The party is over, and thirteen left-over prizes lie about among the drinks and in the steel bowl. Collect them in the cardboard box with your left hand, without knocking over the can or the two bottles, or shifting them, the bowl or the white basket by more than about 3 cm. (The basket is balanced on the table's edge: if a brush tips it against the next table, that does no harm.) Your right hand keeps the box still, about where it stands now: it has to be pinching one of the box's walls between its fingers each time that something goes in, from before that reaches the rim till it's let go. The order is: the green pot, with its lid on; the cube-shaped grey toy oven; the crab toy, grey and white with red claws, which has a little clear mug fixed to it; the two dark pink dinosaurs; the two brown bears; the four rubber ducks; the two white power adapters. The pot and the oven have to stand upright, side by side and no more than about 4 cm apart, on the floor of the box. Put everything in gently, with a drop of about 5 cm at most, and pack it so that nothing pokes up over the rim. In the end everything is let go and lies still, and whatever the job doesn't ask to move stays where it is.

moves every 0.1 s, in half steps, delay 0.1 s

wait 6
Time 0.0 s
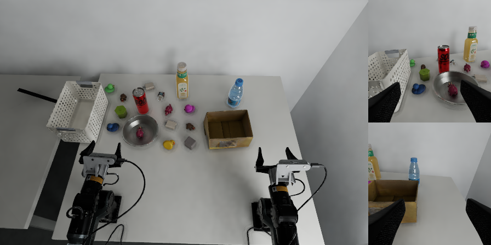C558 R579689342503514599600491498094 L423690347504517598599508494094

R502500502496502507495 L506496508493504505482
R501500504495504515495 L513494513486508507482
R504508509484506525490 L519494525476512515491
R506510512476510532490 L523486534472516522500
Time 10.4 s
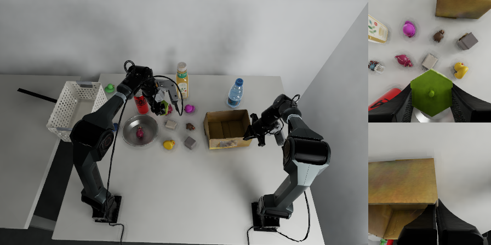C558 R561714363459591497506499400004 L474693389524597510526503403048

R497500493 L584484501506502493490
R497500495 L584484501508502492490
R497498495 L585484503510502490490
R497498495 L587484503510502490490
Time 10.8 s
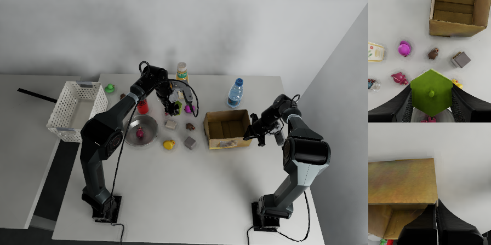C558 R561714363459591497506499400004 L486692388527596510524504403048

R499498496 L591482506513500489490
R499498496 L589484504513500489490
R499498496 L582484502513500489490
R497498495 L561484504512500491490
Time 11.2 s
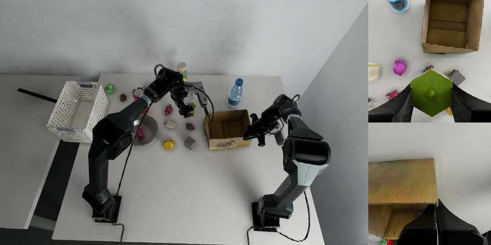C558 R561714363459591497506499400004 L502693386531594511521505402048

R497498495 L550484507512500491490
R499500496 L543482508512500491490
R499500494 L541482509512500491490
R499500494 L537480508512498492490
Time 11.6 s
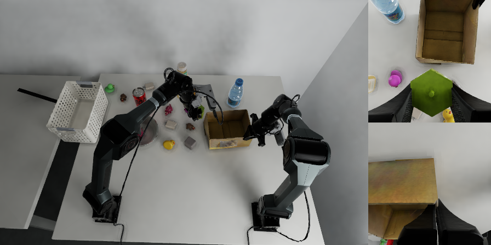C558 R561714363459591497506499400004 L510694384533594512520506402048

R499498496 L532478511512498492490
R497498495 L524478514510498492490
R497500495 L520478513510498492490
R499498496 L520478511510498492490
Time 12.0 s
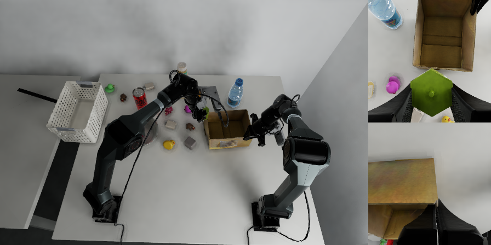C558 R561714363459591497506499400003 L514695384533594513519506402048

R499498496 L523478509510498492490
R499500496 L524478510510498492490
R499498496 L520476513512498492490
R499498496 L513474513512498492490
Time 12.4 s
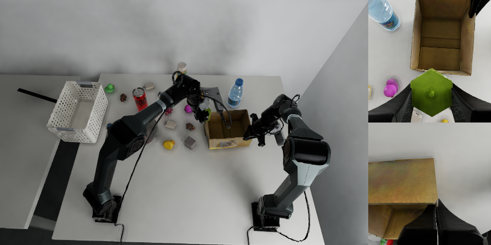C558 R561714363459591497506499400003 L517696383533593512519506402048

R497500495 L509472516512498492490
R497500493 L507472516510498492490
R499498496 L507472516510498492490
R499498496 L507472516510498492490
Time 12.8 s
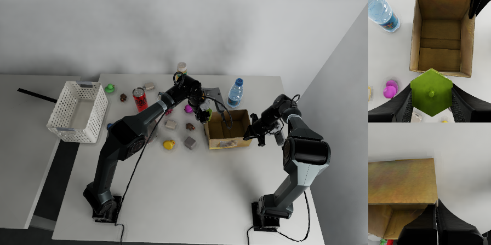C558 R561714363459591497506499400003 L517696383533593512519506402048

R499498496 L505476513510498494490
R497500493 L502480511507498495490
R497500493 L501484506505498497490
R499498496 L500486502
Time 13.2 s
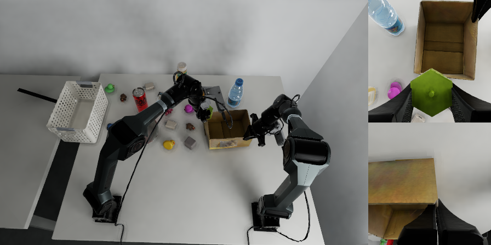C558 R560714363459591497506499400003 L518694384535592516519509402048

R499498496 L500490500
R499498496 L500494500
R499500496
R497498493
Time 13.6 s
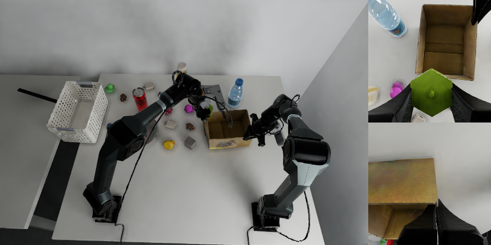C558 R560714363459591497506499400003 L518693385536592517520510403048

R499498496
R499500496
R499500494
R497498495
R497498495
R497500493
R499500494
R499498496
R499498496
R497498495
R497500495
R499500496
R499498496 L515510497
R499498496 L532518495499500504490
R499500496 L547534492499500506490
R499500496 L555552486495502511490
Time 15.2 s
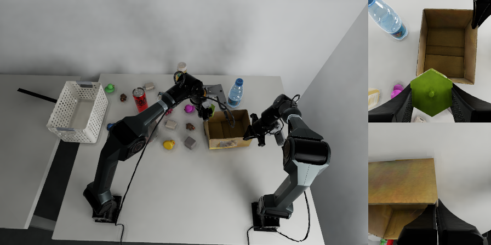C558 R560714363459591497506499400003 L522692385537591519521512403048

R499498496 L548562486495502513490
R499498496 L543562491495500511490
R497498495 L530562494496500509490
R497498493 L521560499496500509490
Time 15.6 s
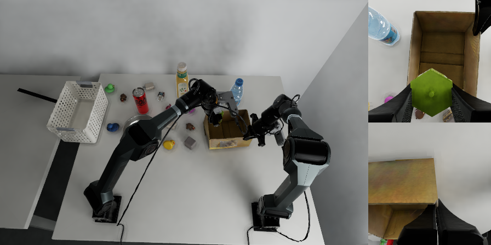C558 R560714363459591497506499400003 L530701383533593517519511403048

R499498494 L512558501496500509490
R499500496 L510556500498500510490
R499500496 L504552499498500510490
R497498495 L504546499498500510490
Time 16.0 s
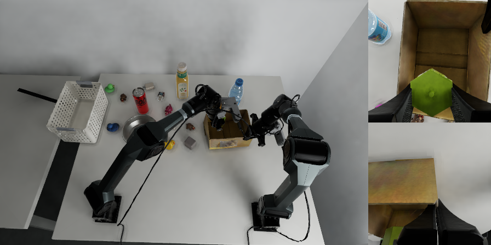C558 R560714363459591497506499400003 L533710383529594516519510402048

R497498495 L504542501498500508490
R499498496 L500538502498500508490
R499498494 L496534501498500508490
R499498494 L496532501498500508490
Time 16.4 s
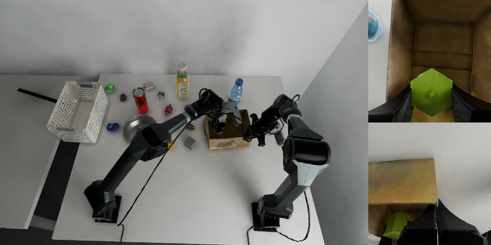C558 R560714363459591497506499400003 L534717384526595514519510402048

R499500496 L496526501499500506490
R497500495 L494522501499500506490
R497498493 L494518499
R499498494 L494516499
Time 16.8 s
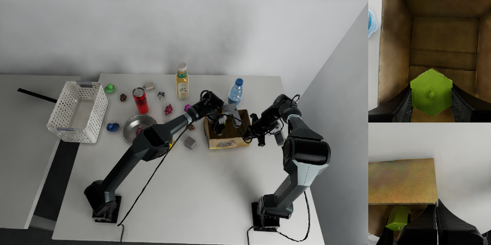C558 R560714363459591497506499400003 L534720384524596514519509402048

R499500496 L494514499499500506515
R499500496 L493514496499500506515
R497498495 L491510496499500506512
R499498496 L491506496497500505500
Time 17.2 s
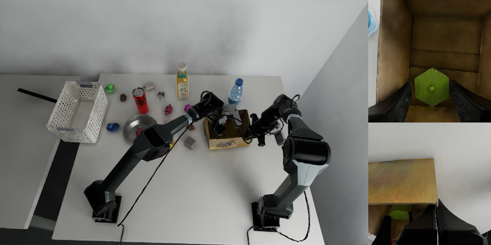C558 R560714363459591497506499400003 L534722384524596514519510402060

R499500494 L491506494497500505500
R499500494 L491506494497500505500
R497498495 L494496499500498500500
R497500495 L498484502505496495500
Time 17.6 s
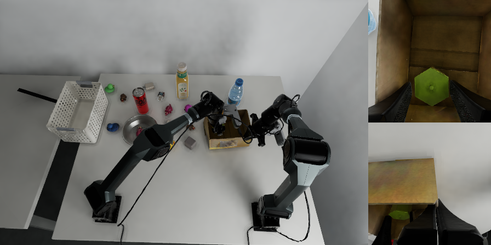C558 R560714363459591497506499400003 L534722384524596514519509402061

R499498496 L497464503509488490500
R499500496 L497438503512482482500
R499500496 L489422493511474480500
R497498495 L479416483509470477500
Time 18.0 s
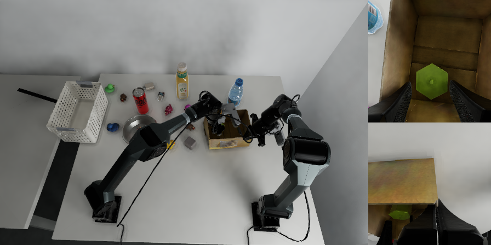C558 R560714363459591497506499400003 L532718384526595518526511404061

R499498496 L463430471507466479500
R499500496 L451446462504466480500
R499498496 L441468460502466484508
R499498496 L435480461500468484507
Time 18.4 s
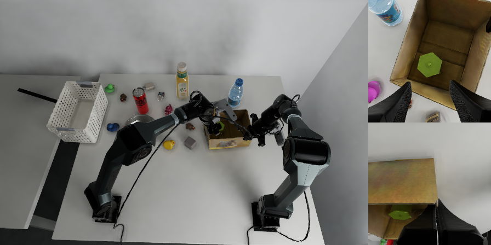C558 R560714363459591497506499400003 L527708379530592525542510410061

R499498496 L435496463499468485500
R499500494 L435508463501470486500
R497498495 L437522463501472488500
R497498495 L442530464500474490500
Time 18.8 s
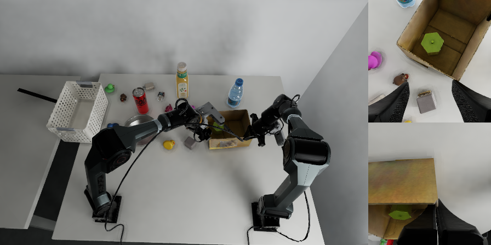C558 R560714363459591497506499400003 L514705371531590529560506420067

R499498496 L462526477499482494500
R499500494 L471526481499486496500
R499500494 L475526484501490496500
R497498495 L473528484501490496500
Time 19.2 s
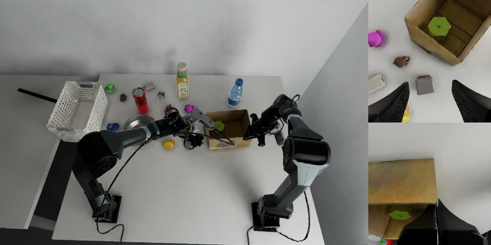C558 R560714363459591497506499400003 L505708364530589533571502429067

R497498495 L476528486500492498500
R499500496 L487524493500494498500
R499500494 L491522496500496500500
R499498496 L491520496
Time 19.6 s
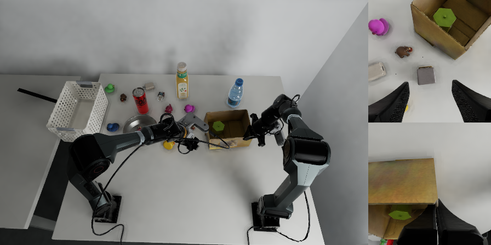C558 R560714363459591497506499400003 L501709361530589534575500434067

R497498495 L489522495500498502500
R497498493 L489522493500498502500
R499498496 L491524494500498502500
R499500496 L491524494500498500500
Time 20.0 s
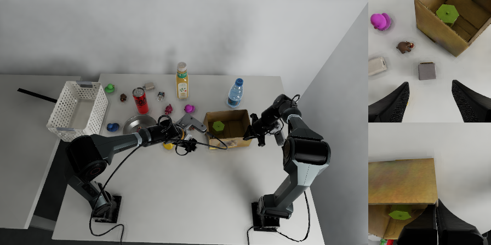C558 R560714363459591497506499400003 L498710360530589534577499436067

R499498496 L494522499
R499498496 L498520502
R499500496 L501518504
R497500495 L501518504
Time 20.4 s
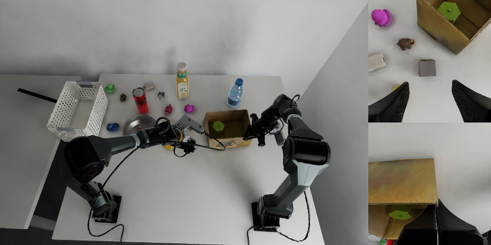C558 R560714363459591497506499400003 L497711359530589535578498437067

R497498495 L501518504
R499498496 L501518504
R499500494 L501518504
R499500494 L500516502
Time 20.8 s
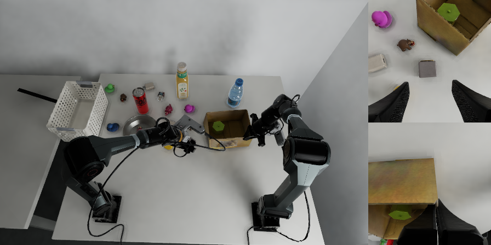C558 R560714363459591497506499400003 L498711359531588535577498437067

R499500496 L500514500
R497498495 L498510500
R497498495 L500504500
R499500496
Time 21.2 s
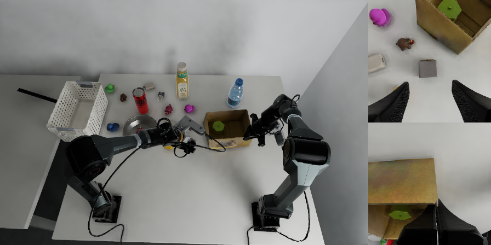C558 R560714363459591497506499400003 L497713359530589535577499436067

R499498496
R499498496
R499500496
R499500494
R499500496
R497498495
R497498495
R499498496
R499500496
R499500496
R499498496
R499498494
R499498496
R497498495 L509510512
R497498493 L519520525503500497500
R499498496 L524530532
R499498496 L525534536505498495500
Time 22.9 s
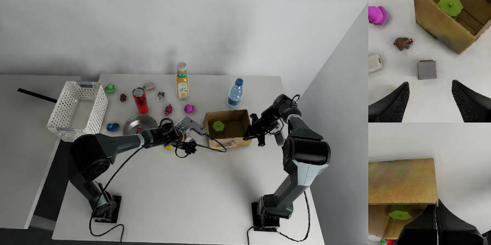C558 R560714363459591497506499400003 L499716360529589534577499436067

R499498494 L521534535503496497500
R497500493 L518532531
R497500495 L515526526
R497500495 L512522521
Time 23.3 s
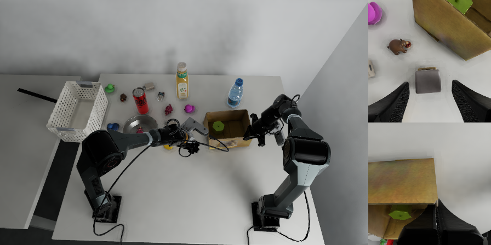C558 R560714363459591497506499400003 L501722364529589535577500437067

R499498496 L508516518500498498500
R499498496 L507514516
R499500496 L505506513
R499500496 L504500511
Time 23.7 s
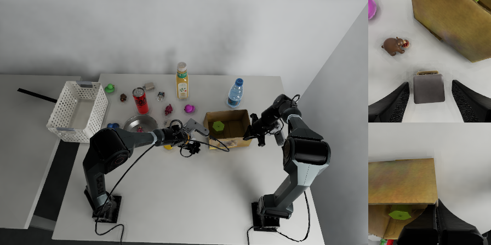C558 R560714363459591497506499400003 L503728366528590534578500437067

R499498496 L504492509503498497460
R499498494 L502490509503498497460
R499498494 L502488509503498497460
R497500495 L503490507503498497461
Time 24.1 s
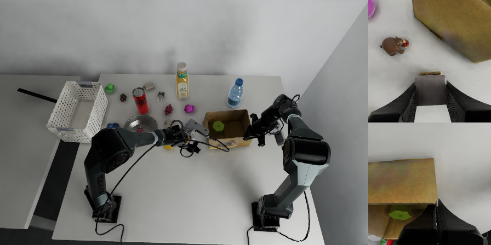C558 R560714363459591497506499400003 L503729366528590534578500437040

R497500495 L503490507501498496461
R499498496 L503490507500498498461
R499498496 L498484500500500500490
R499498494 L493480494497502503490
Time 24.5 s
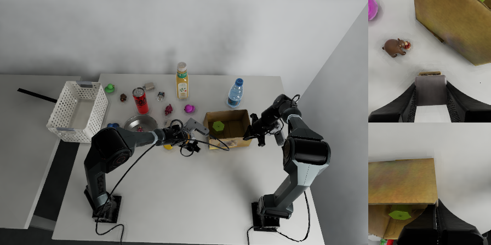C558 R560714363459591497506499400003 L503728367528589535578500438040

R497500495 L494462492499506504490
R499500496 L497442495500508502490
R499498496 L505424503504512499490
R499498494 L512414511504516499490
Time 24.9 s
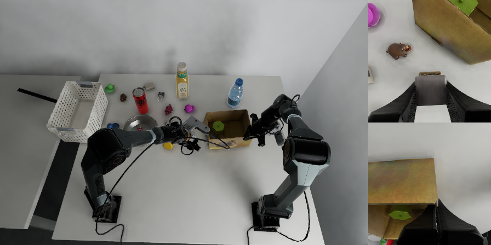C558 R560714363459591497506499400003 L503724366528590534577500436040

R497498495 L517412514507518497490
R497500495 L521412515507518497490
R499500496 L527414516507520495490
R499500496 L531416517505520495490
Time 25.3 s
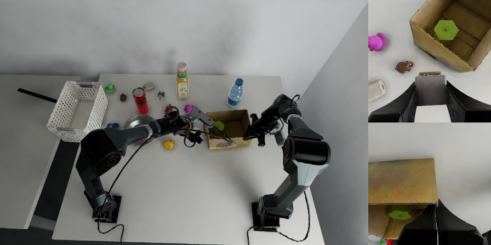C558 R560714363459591497506499400003 L507710370533588535570502428040

R499498496 L542420522508520494490
R499500496 L550428526510520492490
R499500496 L552452522510518494490
R499498494 L545472516505514495490
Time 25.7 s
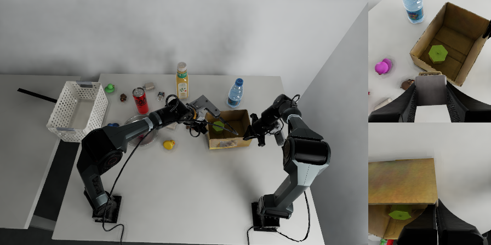C558 R560714363459591497506499400003 L514697375540584535562503421040

R499498496 L539484511503510495490
R497498495 L533486508503508495490
R497498493 L528484504503506495490
R499500494 L520484501503504497490
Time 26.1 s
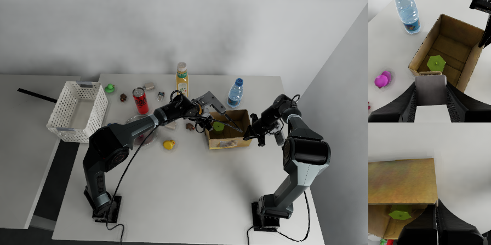C558 R560714363459591497506499400003 L519695378543583535558505418040

R499498496 L518486500501504496490
R499498496 L520488501501504496490
R497498495 L523488499503506495490
R497500493 L525488499503506495490
